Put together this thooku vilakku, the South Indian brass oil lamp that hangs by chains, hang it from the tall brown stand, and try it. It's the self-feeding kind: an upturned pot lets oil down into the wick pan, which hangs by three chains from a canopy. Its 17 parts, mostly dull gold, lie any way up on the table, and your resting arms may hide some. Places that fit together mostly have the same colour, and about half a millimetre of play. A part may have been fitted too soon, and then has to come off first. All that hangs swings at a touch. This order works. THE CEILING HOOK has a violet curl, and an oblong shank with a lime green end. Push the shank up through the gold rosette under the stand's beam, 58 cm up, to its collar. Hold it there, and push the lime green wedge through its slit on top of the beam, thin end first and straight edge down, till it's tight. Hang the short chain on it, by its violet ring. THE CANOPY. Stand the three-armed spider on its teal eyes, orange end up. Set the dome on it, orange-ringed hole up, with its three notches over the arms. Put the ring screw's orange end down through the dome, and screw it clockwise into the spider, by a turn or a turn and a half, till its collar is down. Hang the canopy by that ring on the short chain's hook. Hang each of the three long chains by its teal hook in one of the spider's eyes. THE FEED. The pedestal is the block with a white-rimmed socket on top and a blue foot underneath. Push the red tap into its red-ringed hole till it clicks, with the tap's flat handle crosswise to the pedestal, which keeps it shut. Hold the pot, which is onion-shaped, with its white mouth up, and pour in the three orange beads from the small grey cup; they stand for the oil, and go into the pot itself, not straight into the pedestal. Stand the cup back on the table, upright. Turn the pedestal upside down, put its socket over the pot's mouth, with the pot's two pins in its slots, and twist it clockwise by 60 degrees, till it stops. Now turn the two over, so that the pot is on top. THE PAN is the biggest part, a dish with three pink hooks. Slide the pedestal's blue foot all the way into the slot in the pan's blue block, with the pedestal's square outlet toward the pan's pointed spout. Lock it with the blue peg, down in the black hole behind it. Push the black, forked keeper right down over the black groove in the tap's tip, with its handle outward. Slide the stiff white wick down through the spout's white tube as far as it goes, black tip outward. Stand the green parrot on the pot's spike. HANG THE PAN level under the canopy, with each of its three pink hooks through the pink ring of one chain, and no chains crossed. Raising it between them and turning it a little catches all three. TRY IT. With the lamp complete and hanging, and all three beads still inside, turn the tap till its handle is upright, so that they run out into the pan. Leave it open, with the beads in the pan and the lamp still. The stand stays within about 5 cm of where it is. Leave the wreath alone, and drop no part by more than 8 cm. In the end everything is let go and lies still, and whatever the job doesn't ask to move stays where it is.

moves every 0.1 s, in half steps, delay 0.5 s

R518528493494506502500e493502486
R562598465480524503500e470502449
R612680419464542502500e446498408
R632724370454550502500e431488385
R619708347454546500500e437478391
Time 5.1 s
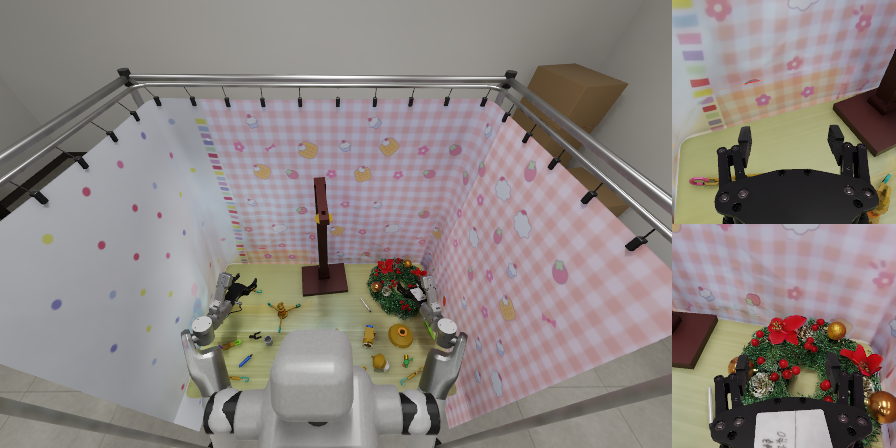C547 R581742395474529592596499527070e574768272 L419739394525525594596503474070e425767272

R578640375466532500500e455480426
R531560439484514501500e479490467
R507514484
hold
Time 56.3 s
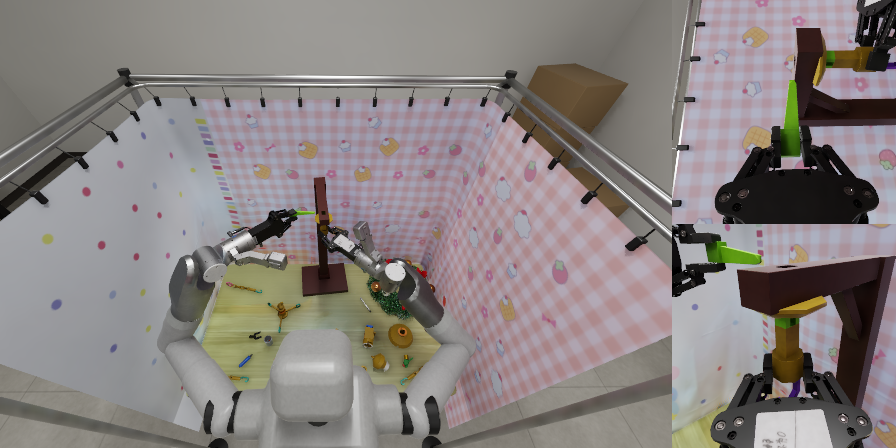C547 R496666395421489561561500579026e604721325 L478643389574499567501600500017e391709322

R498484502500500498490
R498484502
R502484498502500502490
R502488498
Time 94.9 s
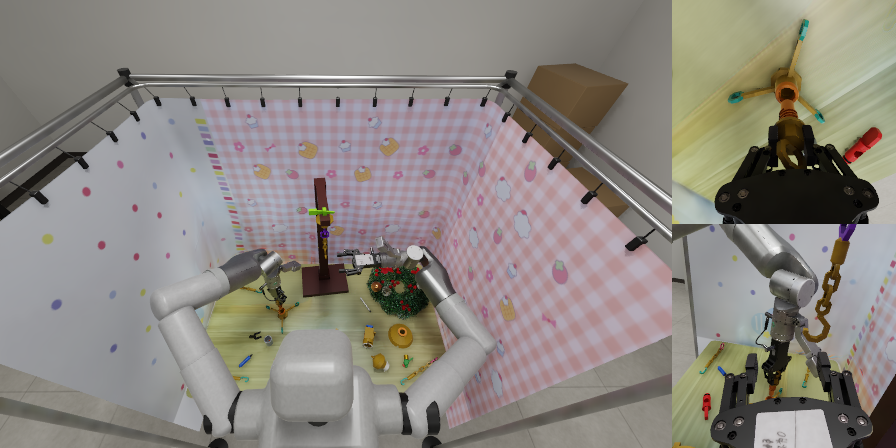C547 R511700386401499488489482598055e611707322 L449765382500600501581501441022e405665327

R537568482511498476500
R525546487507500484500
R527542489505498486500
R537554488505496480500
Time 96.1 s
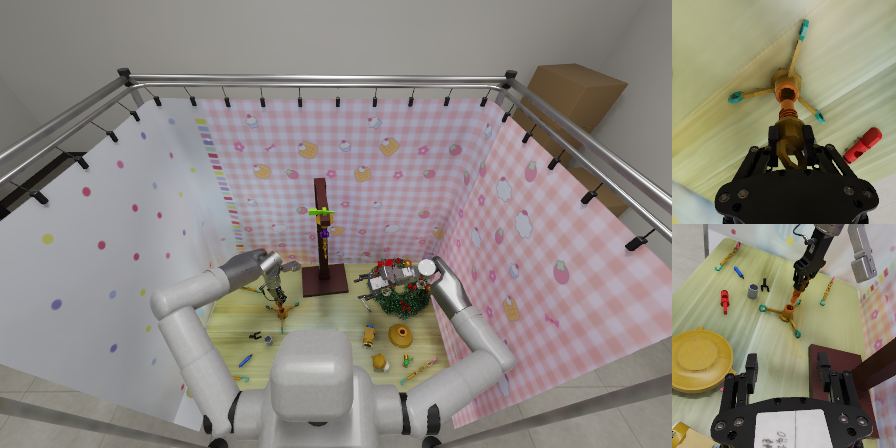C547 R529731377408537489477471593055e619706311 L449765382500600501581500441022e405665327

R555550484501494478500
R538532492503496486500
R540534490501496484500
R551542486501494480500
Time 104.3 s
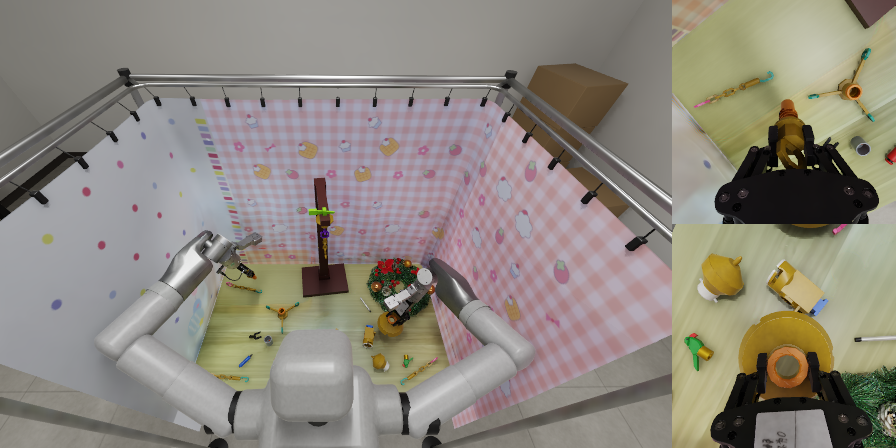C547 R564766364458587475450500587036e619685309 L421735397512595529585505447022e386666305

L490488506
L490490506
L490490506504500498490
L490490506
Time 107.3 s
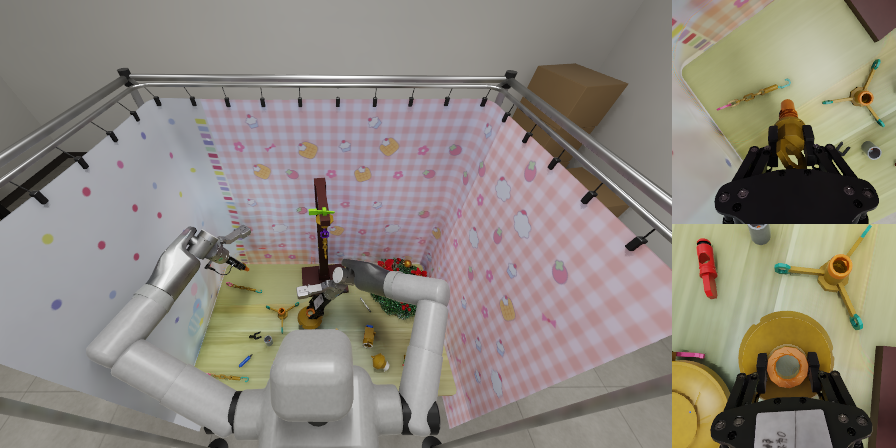C547 R481770372445582484473501596036e576680344 L414728401515592536586506449022e385666302

R483500511500506500490e488502503
R440500535502522498490e453504514
R389502555504536496490e411508520
R362504550504540494490e383514521
R365508528502538490490e377516511
R388510503501532488490e390516501
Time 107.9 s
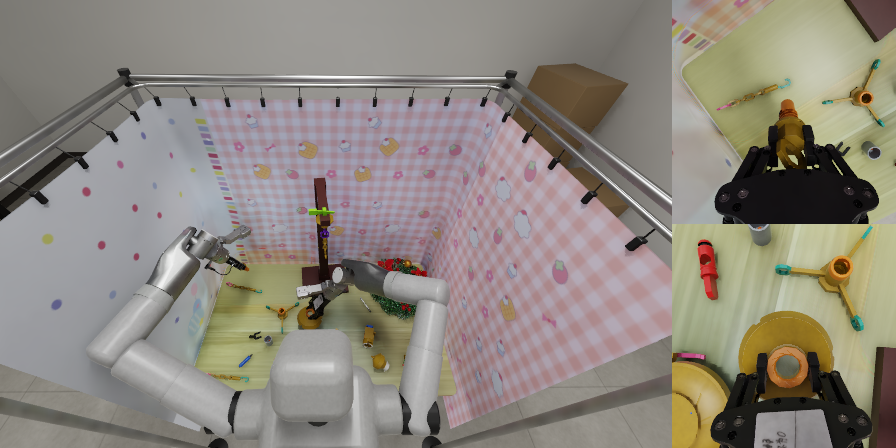C547 R480770372445582484474501597036e575680344 L414728401515592536586506449022e385666302

R428508491498518492490e428512497
R470504493e470506499
R494502504
hold
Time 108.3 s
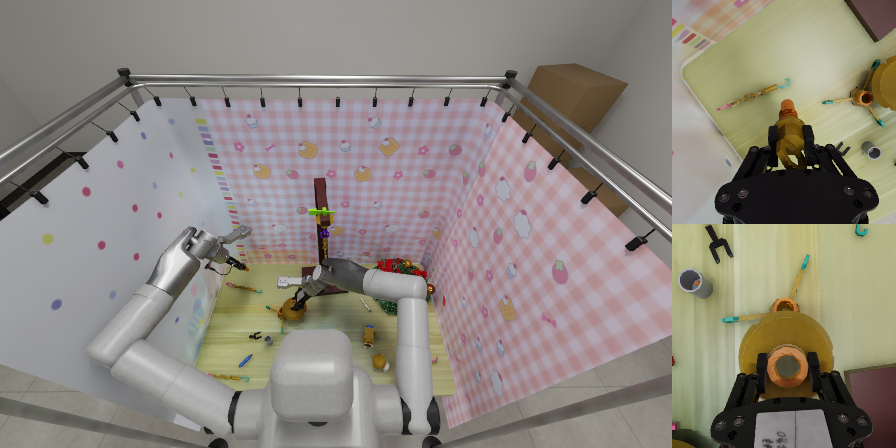C547 R459771383446584501502500600036e560682347 L414728401515592536586506449022e385666302

hold
hold
hold
hold
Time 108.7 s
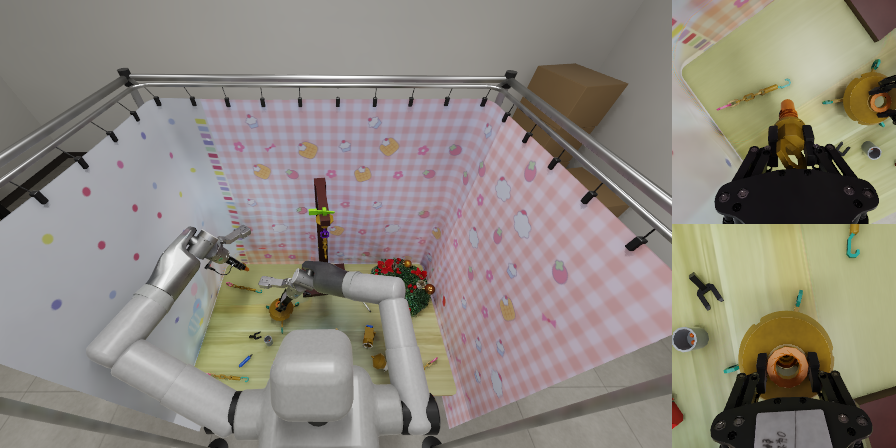C547 R447772382451587506513500599036e546684347 L414728401515592536586506449022e385666302

hold
R500504500500512500490
R500508500500522500490
R500508496500524500490
R504508502500526500490e520536507
R502508500498528502490e520542509
R500508496496528504490
R502508498498526500490
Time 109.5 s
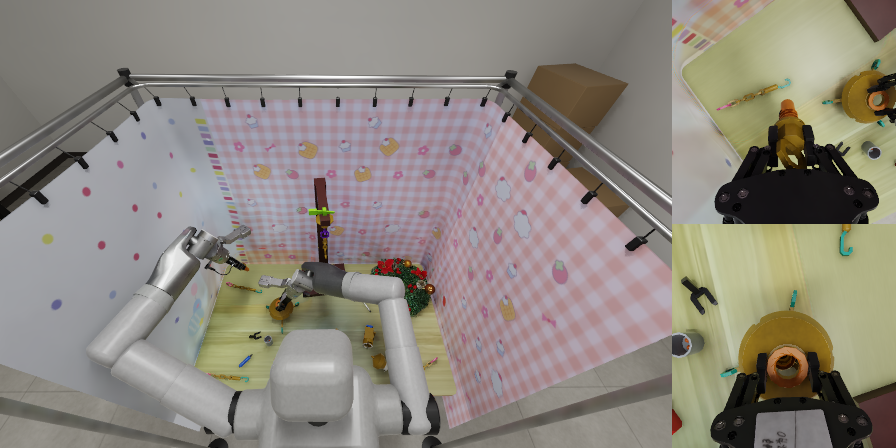C547 R447773383451587510519500598036e546685348 L414728401515592536586506449022e385666302

R502506500500526500490
R500506500500526502490e504536502
R496508496500526502490e502542502
R498510494498526502490
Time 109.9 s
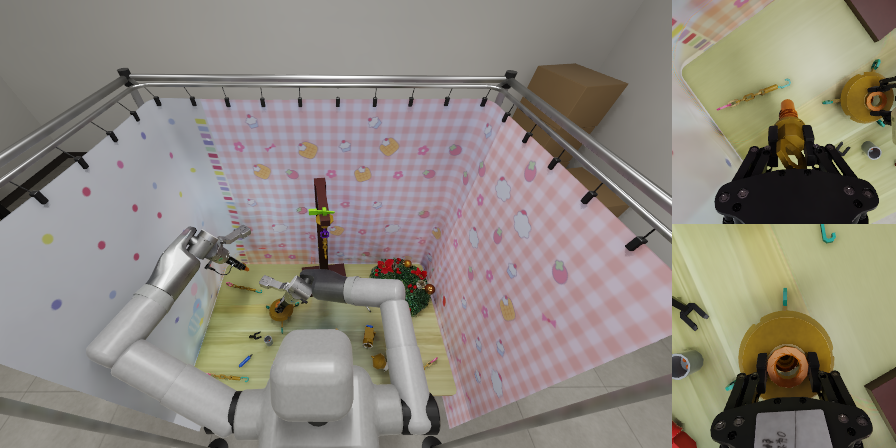C547 R447775383454587519538499593036e548690349 L414728401515592536586506449022e385666302

R500510498498526502490
R496510496500524500490
R496510496500524500490
R494508494500526502490e488550495
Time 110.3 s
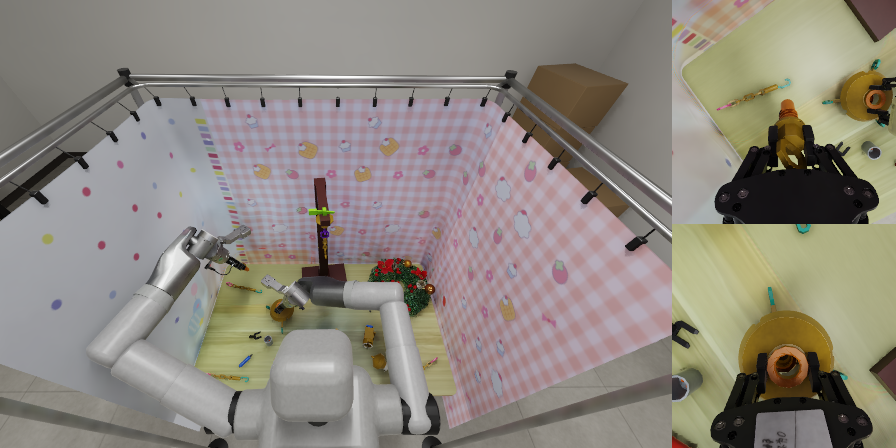C547 R448777383459587528555499583036e548695349 L414728401515592536586506449022e385666302

R498508498500526500490e490560494
R494512492496526502490
R494510494498526502490
R496504496500516502490
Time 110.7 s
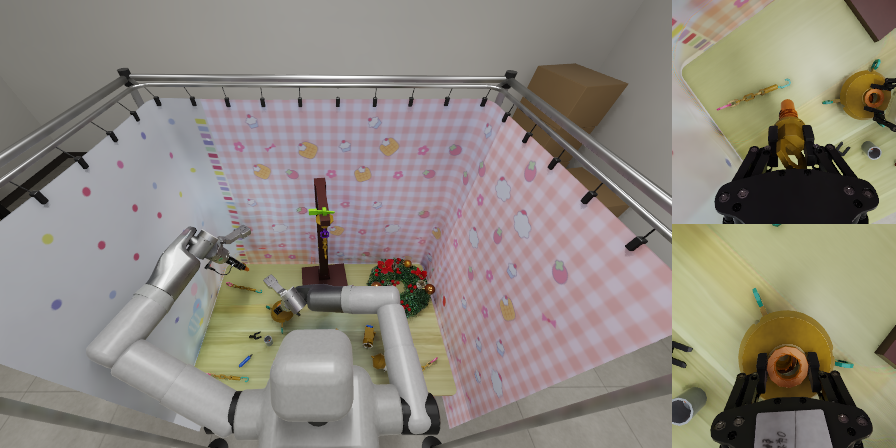C547 R448779383466587535570499571036e547701349 L414728401515592536586506449022e385666302

R496500496e498514498
hold
hold
hold
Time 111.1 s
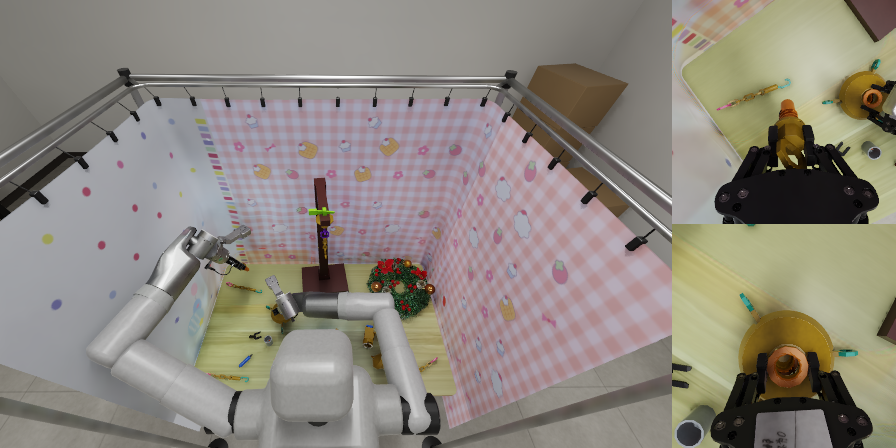C547 R448781383473587541583499556036e544709348 L414728401515592536586506449022e385666302

hold
hold
hold
hold
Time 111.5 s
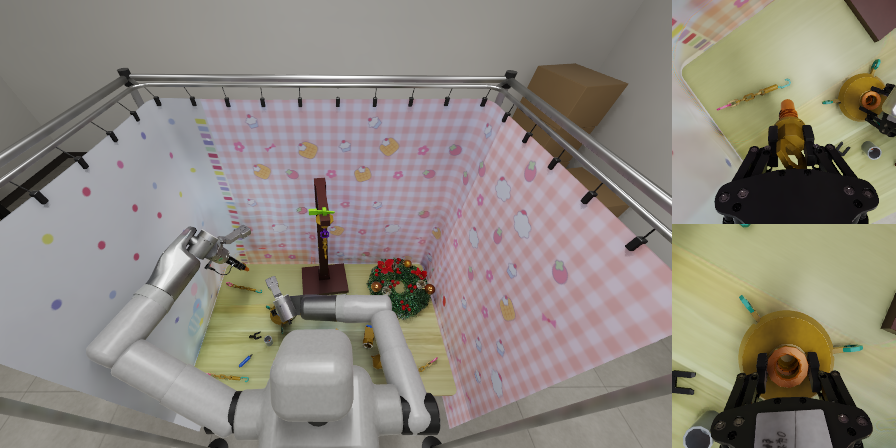C547 R447782383474587542585500552036e542711347 L414728401515592536586506449022e385666302

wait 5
R502504502
R502508504498498500490
R502508502
R504506502
R502504500
hold
hold
hold
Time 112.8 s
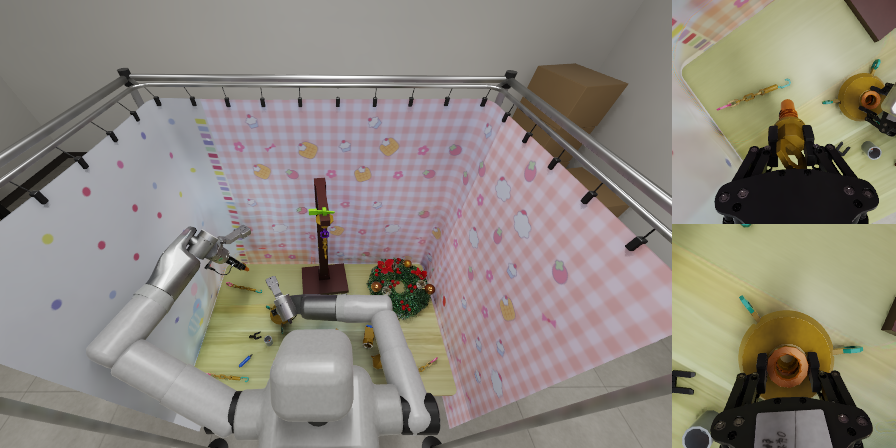C547 R448782383474587542585500553036e543711347 L414728401515592536586506449022e385666302

R500508498
R500512500
R500510500
R500510498
R498512498e498524494
R498510498e498524494
R498508496
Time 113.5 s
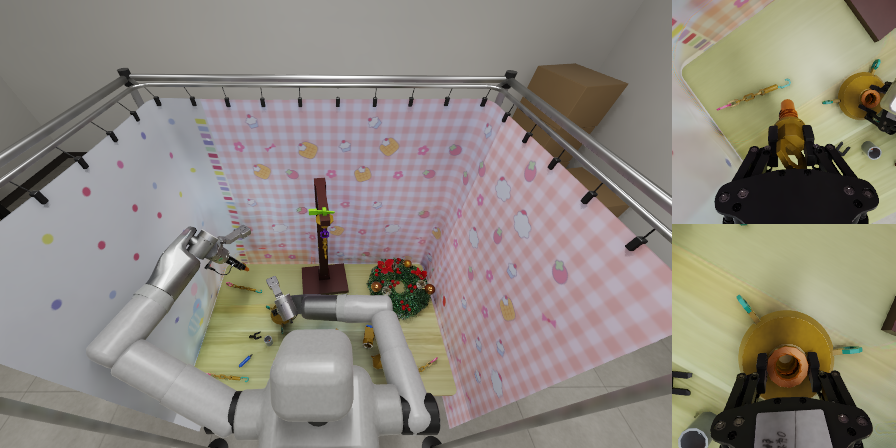C547 R448783383474587542585500553036e543712347 L414728401515592536586506449022e385666302

R500500500500500500490
hold
hold
hold
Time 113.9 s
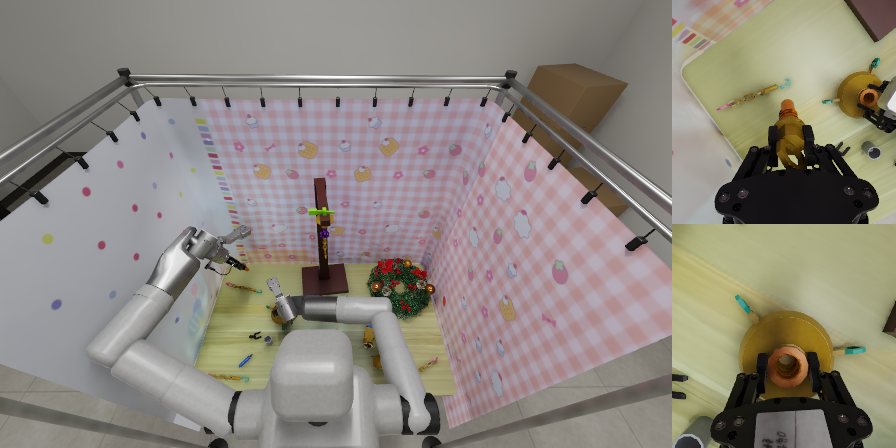C547 R448784384474587542585500553036e543714346 L414728401515592536586506449022e385666302

R500500500500500500514
R500500500500500500512
R500502500500500500510
hold
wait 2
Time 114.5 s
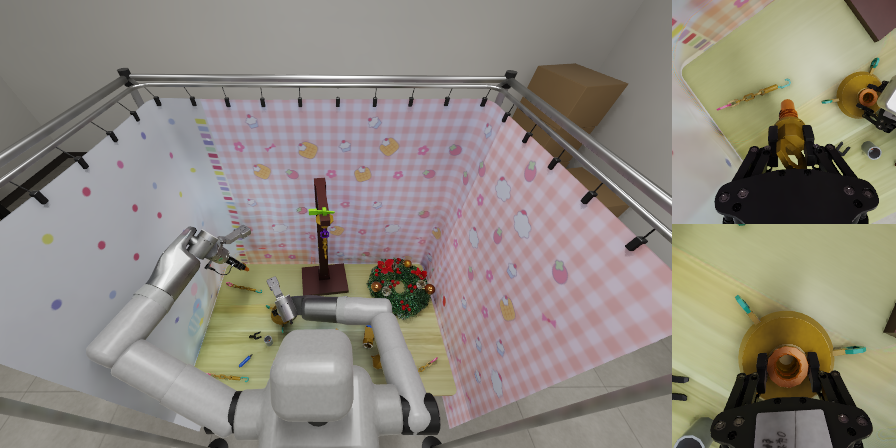C547 R448784384474587542585500553037e543715346 L414728401515592536586506449022e385666302

hold
hold
hold
hold
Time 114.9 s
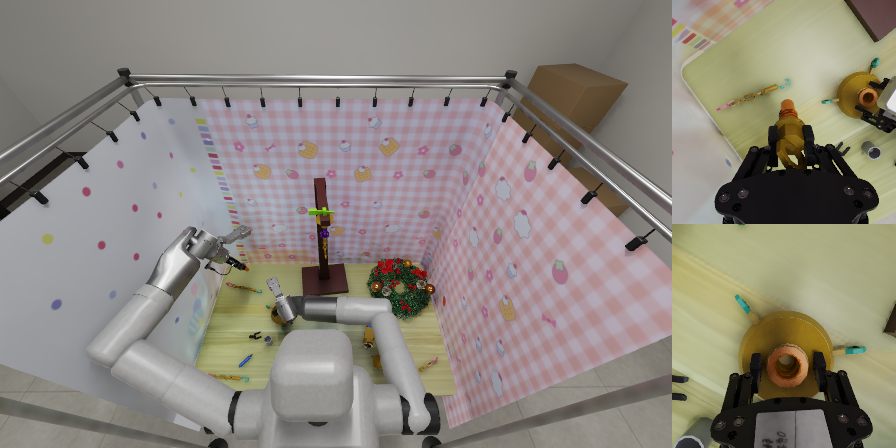C547 R448785384474587542585500553047e544714346 L414728401515592536586506449022e385666302

hold
R519478487500494498500
R535456476500490496500
R555460482500480494500
R565478487500470492500
R556490496500478492500
R556494494500478492514
R562494491500472490514
R554496498502480492509
R554494496502478492500
